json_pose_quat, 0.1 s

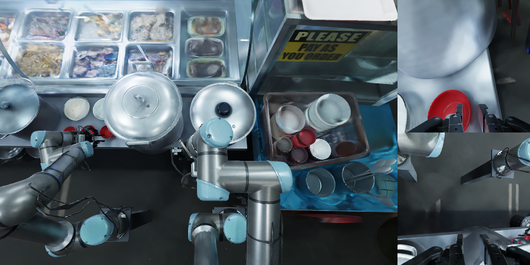R 268 -86 454, 0 31 -95, -1 95 31, 26. L 455 404 61, 23 -58 -78, -95 3 -31, 26. Camera 112 -132 1242, 30 -1 -95, -1 -100 0
{"right": {"position": [0.268, -0.086, 0.454], "rotation": [0.001, -0.003, 0.987, 0.158], "gripper": 0.026}, "left": {"position": [0.455, 0.404, 0.061], "rotation": [0.111, 0.620, -0.710, 0.315], "gripper": 0.026}}

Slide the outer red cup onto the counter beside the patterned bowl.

{"right": {"position": [0.268, -0.086, 0.455], "rotation": [0.001, -0.003, 0.988, 0.158]}, "left": {"position": [0.454, 0.407, 0.073], "rotation": [0.110, 0.620, -0.710, 0.316]}}
